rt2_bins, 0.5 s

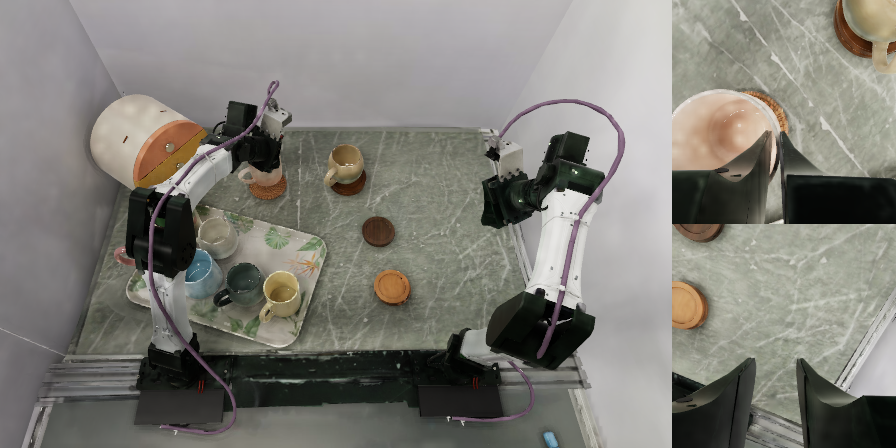R 276 -366 247, 50 26 -82, 45 -89 -1, 32. L 509 122 136, 58 -46 -67, -61 -79 2, 5. Camera -177 5 958, 51 -4 -86, -2 -100 4

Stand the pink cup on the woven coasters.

0 128 128 128 128 128 128 166 127 128 123 127 128 129 172
